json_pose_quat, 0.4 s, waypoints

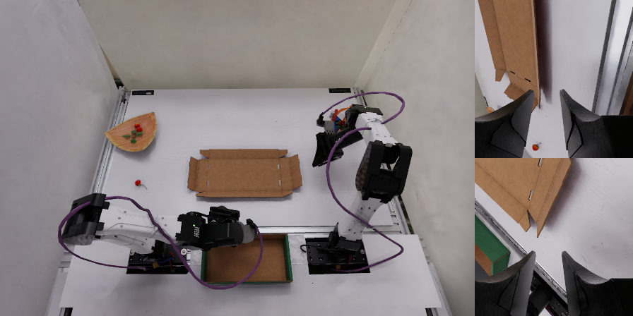R 301 -265 90, 0 64 -77, 37 -72 -59, 35. L 112 77 75, 62 -39 -68, -74 -1 -67, 35. Camera -181 18 937, 51 1 -86, 0 -100 -1
{"right": {"position": [0.301, -0.265, 0.090], "rotation": [0.334, -0.924, -0.175, -0.065], "gripper": 0.035}, "left": {"position": [0.112, 0.077, 0.075], "rotation": [0.115, -0.599, 0.695, -0.381], "gripper": 0.035}}

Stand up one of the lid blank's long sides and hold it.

{"right": {"rotation": [0.333, -0.924, -0.175, -0.065], "gripper": 0.036}, "left": {"position": [0.122, 0.057, 0.083], "rotation": [0.132, -0.591, 0.672, -0.426], "gripper": 0.036}}
